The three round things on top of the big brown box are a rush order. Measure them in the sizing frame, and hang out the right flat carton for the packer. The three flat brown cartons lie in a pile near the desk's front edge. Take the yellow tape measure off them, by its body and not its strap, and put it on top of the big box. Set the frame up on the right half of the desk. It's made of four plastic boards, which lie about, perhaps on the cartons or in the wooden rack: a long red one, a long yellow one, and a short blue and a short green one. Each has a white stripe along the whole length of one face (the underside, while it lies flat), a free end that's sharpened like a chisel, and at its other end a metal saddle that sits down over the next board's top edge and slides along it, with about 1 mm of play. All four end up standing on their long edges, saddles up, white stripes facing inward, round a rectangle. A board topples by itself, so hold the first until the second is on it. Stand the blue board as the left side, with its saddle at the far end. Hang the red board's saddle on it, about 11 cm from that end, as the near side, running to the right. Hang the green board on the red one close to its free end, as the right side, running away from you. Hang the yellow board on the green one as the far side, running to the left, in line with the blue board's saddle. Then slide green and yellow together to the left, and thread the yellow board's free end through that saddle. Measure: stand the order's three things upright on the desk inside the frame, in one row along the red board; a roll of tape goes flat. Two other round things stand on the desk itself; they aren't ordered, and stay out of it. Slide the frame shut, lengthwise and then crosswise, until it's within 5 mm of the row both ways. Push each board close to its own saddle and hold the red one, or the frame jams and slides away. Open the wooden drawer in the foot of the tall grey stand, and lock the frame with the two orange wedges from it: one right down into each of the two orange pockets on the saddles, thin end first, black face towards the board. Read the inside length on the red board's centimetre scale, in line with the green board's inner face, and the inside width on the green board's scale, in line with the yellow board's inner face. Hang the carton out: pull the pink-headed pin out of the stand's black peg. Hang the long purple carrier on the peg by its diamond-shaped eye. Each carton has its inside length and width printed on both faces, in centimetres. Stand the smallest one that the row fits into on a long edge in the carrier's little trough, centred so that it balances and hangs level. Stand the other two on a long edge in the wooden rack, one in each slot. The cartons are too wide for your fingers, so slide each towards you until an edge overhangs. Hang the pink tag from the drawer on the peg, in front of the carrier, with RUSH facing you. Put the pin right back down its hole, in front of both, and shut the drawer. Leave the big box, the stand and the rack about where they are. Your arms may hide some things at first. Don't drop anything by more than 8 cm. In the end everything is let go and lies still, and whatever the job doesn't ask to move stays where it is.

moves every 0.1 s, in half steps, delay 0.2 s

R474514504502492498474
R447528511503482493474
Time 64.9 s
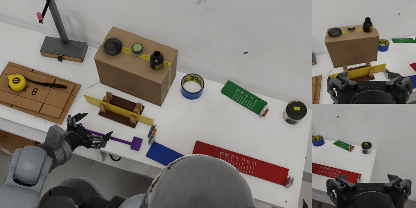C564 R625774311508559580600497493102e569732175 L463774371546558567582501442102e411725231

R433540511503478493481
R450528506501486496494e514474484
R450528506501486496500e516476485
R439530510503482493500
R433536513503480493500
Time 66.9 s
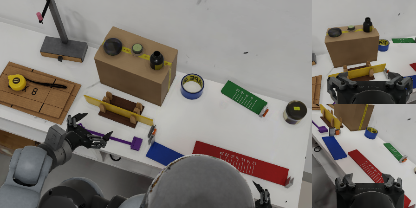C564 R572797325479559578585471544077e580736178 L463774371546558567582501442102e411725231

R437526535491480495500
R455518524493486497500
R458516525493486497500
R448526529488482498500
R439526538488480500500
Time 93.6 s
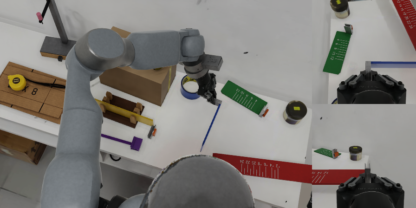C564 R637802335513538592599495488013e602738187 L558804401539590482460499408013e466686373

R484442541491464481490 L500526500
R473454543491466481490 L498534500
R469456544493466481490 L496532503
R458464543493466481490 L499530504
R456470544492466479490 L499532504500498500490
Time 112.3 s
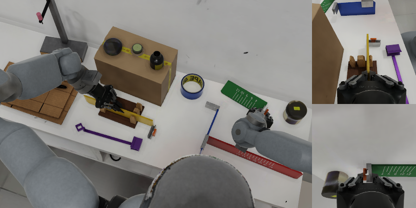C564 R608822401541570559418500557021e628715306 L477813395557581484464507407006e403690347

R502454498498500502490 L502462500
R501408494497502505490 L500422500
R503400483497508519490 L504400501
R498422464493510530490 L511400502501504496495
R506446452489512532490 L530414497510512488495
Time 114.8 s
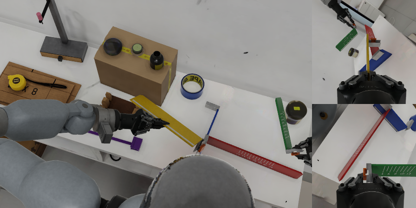C564 R618794351478591534483462591021e655697244 L517789373591539511469584455006e392693333

R522496488491520530490 L515484479529504481495
R516500489491520530490 L514484488531504481495
R517504491488520528490 L512486488532504483495
R513508494488520528490 L511486492534504484495
R510510498489520530490 L511486492534504484495e513536506
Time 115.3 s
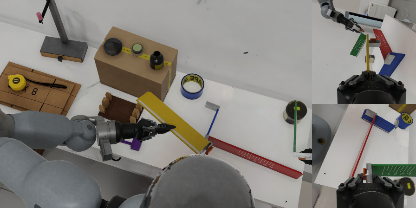C564 R621793347459586532510470595021e655697240 L522783368597518516485597484006e395698335

R506512497487520531490e498526511 L513488494532502483495e515542508
R506514497486520529490e496528511 L516490497532502483495
R503526495488518528490 L520492499534504484495
R502540489488518528490 L520492501536502484495
R500544488492510515490 L516496501528500485495
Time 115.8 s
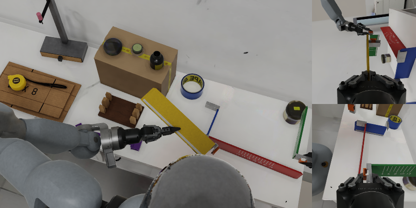C564 R622795345442576531532486594021e654701242 L526780365599498516500599514006e399707338

R500540488497504505490 L512500500519500491495
R495528497 L509500503515500493495
R497524496 L507498503513502494495
R497518496 L507500503509502494495
R498512498 L505500505508500497495
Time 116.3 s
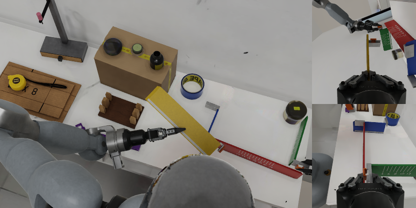C564 R622804343437571531539494592021e654705244 L530778365598485513510593534006e405715341

R498506500 L509498503510500496495
L510496500513500494495e510524496
L512496500515500491495e513530496
R499500504 L510498500515500491495
L509500503513500494495
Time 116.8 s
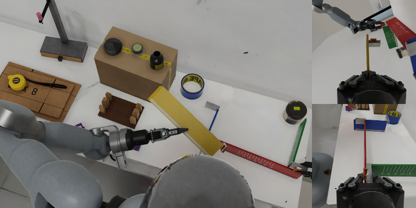C564 R621806342437571531539494592021e654706244 L532778364597479510515589543006e408719342

L503500504508500497495
L501500504
hold
hold
hold
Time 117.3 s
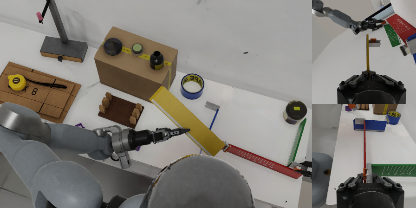C564 R621806342437571532539494592021e654706244 L533778364596475508518585549006e410722342

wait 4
R499502496
R499504492
R498504490
R496506490
R496506490
R496504490
R499506494
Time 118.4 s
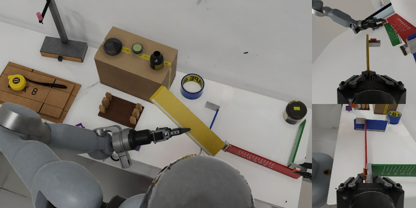C564 R621807341437571532539494592021e654706244 L533778365596475508518585549006e410722342

R499508496
R500510498
R500510498498498498490
R500510500
R500508500
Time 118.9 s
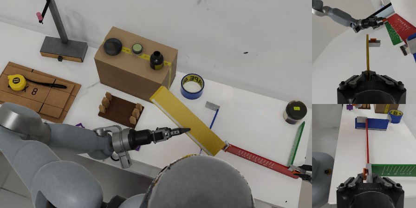C564 R620809340437571531539494592021e653706244 L533778365596475508518585549006e410722342

R502510498
R500510498
R500512498496500503490
R500512500492500503490
R502508500494500503490
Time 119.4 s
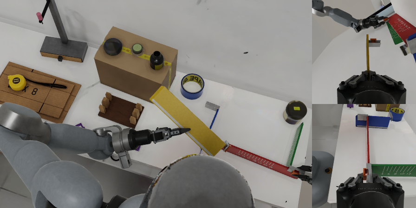C564 R620811340437572530539495592021e653707245 L533778365596475508518585549006e410722342

R502508500496502503490
R502510500494502503490
R500508498494500501490
hold
hold
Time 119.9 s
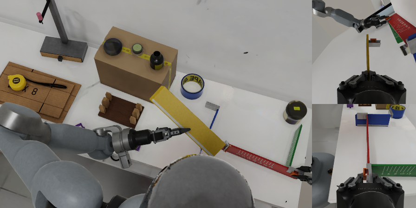C564 R620814340436571528539500592021e653709248 L533778365596475508518585549006e410722342

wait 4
R500500500500500500520
R500500500500500500520
R500500500500500500517
R500500500500500500506
hold
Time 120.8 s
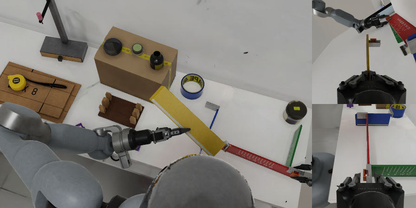C564 R621814340436572527539501592036e653709248 L533778365596475508518585549006e410722342

hold
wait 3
R521478491
R542456483
R542448487504492497500
R525452494505482493500
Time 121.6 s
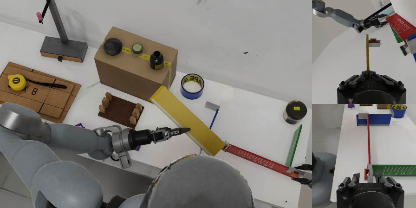C564 R622812339435572526539501592039e653709248 L533778365596475508518585549006e410722342

R483460507507474493500
R450462518509472492500
R436468521507474495500
R436466521507476495500
R438464520507474493500
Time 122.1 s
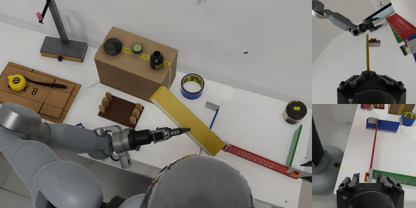C564 R621802338436575517521496598039e654705248 L533778365596475508518585549006e410722342

R440464520507474495500
R435460525509470492500
R433458523511464490500
R428452528513460492500e494506548
R431456525511462492500e492506550
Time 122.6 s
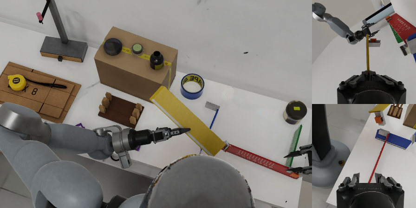C564 R609795342438578508500491600039e654704253 L533778365596475508518585549006e410722342

R433458525511462492500
R433460525513462492500
R458474517509476494500
R456478513508478497500
R448478515509472492500e490478552
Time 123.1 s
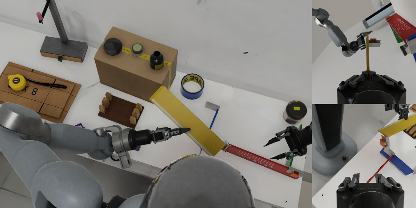C564 R591784348444583495465482592039e652704267 L533778365596475508518585549006e410722342

R448478515507476495500e492470550
R452478514507476495500
R449482512507474495500
R441480514508474497500
R467488507504486497500e491472534
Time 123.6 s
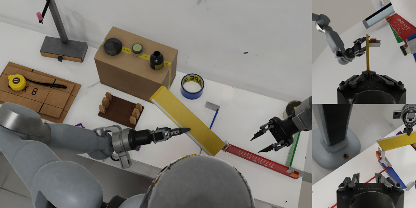C564 R580780351450586489446479581039e650700277 L533778365596475508518585549006e410722342

R477492506502490498500e493464530
R477492506504488497500
R471490507504488499500
R477492506504490497500
R483494505502490498500e492468524
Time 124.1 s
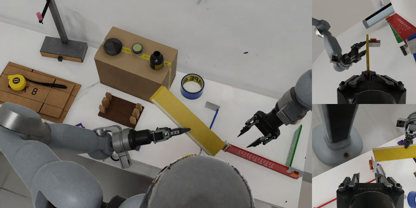C564 R572777353454588486435478573039e647695286 L533778365596475508518585549006e410722342

R484494503502492500500e493462521
R490496504
R490496502502496498500
R486496502502494500500
R486496502502494500500e491474518
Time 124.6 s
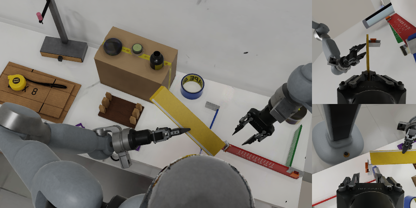C564 R568775354456589485430477568039e645690291 L533778365596475508518585549006e410722342

R492498501e492470515
hold
hold
hold
hold
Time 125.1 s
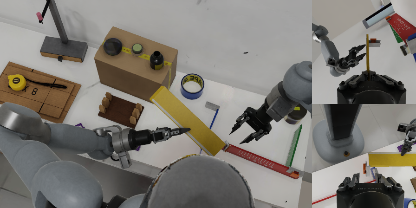C564 R566775354457589484428477566039e644687293 L533778365596475508518585549006e410722342

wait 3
R489522496
R481538493500498498500
R480544487
R489526492
R493522493
R491522495
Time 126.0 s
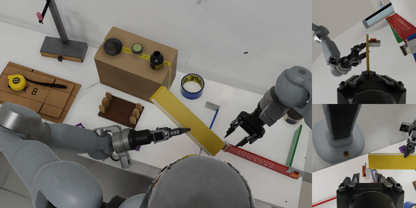C564 R563780353458589484427477565039e643689295 L533778365596475508518585549006e410722342

R491524493
R493520495
R495516497
R495514497
R496512499e497496505
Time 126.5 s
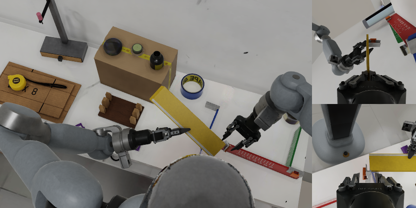C564 R561785352458589484427477565039e642691296 L533778365596475508518585549006e410722342

R495512497e497498505
R498512498
R498508498
R500504498
R500502500500500500460
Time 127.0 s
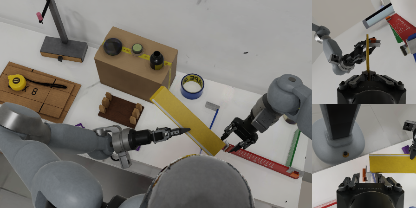C564 R559787352458589484427477565039e641691296 L533778364596475508518585549006e410722342

R500502500500500500460
R500502500500500500472
R500500500500500500480
R500500500500500500480
R500500500500500500480
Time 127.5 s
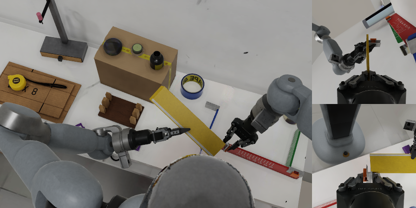C564 R560788352458589484427478565021e641692297 L533778365596475508518585549006e410722342

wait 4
L500500500500500500519
L500500500500500500519
L500500500500500500516
L498500500500500500505
hold
hold
hold
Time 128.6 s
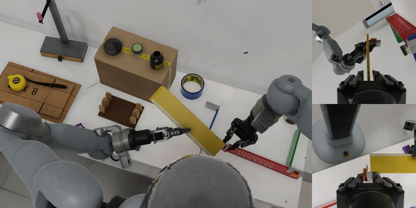C564 R560788352458589484427478565021e641692296 L533778365596475508518585549023e410722342

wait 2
L471510499
L442516495
L451520500
R527498514509496494490 L453518500
R554496530518492487490 L444516495
R558494533520494487490 L437524498e475502470
R556496531520494487490 L465516500e482506475
